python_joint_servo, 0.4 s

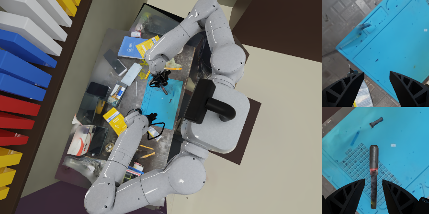R joints -25 -31 -11 -112 -10 -3 67, 253 -166 39, -23 15 -96, 56 83 0, 30. L joints 2 -44 33 -125 -134 31 43, 223 73 67, -9 -21 -97, -54 -81 23, 51. Camera 126 130 1091, 6 -15 -99, -92 -40 0
right.servo_j([-0.432, -0.533, -0.193, -1.959, -0.168, -0.054, 1.161])
right.gripper.move(0.030)
left.servo_j([0.042, -0.768, 0.584, -2.186, -2.337, 0.548, 0.744])
left.gripper.move(0.051)

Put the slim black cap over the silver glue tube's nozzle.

right.servo_j([-0.407, -0.510, -0.177, -1.996, -0.144, -0.046, 1.191])
right.gripper.move(0.031)
left.servo_j([0.037, -0.762, 0.603, -2.231, -2.387, 0.471, 0.856])
left.gripper.move(0.052)
